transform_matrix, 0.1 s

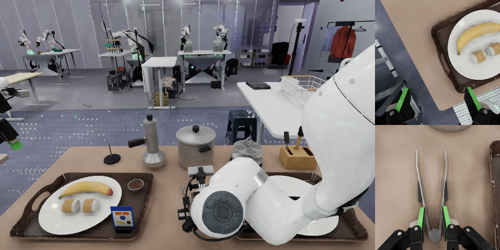R 372 -35 23, 70 12 -70, 18 -98 1, 32. L 418 542 239, 18 -9 -98, -42 -91 0, 89. Camera -102 -24 555, 90 3 -43, 3 -100 -2
right matrix: 0.690 0.176 0.702 0.372 0.128 -0.984 0.120 -0.035 0.713 0.007 -0.702 0.023; gripper: 0.032
left matrix: 0.890 -0.417 0.184 0.418 -0.408 -0.909 -0.087 0.542 0.203 0.002 -0.979 0.239; gripper: 0.089

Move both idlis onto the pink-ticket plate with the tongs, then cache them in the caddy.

right matrix: 0.756 0.167 0.633 0.378 0.135 -0.986 0.098 -0.035 0.641 0.012 -0.768 0.049
left gripper: 0.088
